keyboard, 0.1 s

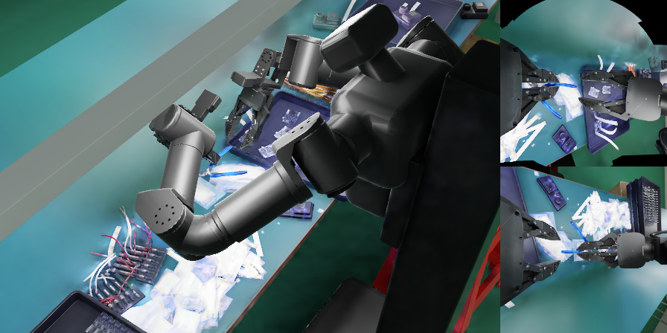R -40 1142 1256, -42 83 -38, -71 -3 71, 53. L -97 1155 1196, 33 84 42, 78 0 -62, 10. Camera 1253, 0 70 71, 100 0 0

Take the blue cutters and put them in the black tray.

R> a2 f1 s2 L> d2 w1 x10
